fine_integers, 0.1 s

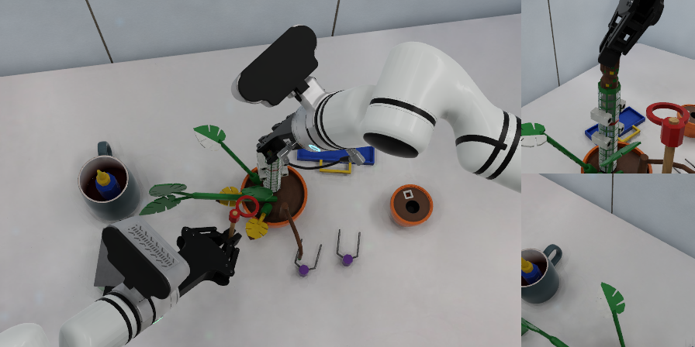R 447 -32 242, 35 28 -89, 63 -78 0, 18. L 340 35 165, 53 -63 -57, -76 -65 1, 5. Camera 102 23 1030, 35 -4 -94, -11 -99 0
44736,-3227,24191,-27493,-9760,-6529,1801,34017,3515,16542,22496,-10348,11711,534

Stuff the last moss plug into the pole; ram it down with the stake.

44641,-3319,23565,-27521,-9745,-6469,0,34019,3513,16546,22505,-10347,11702,0
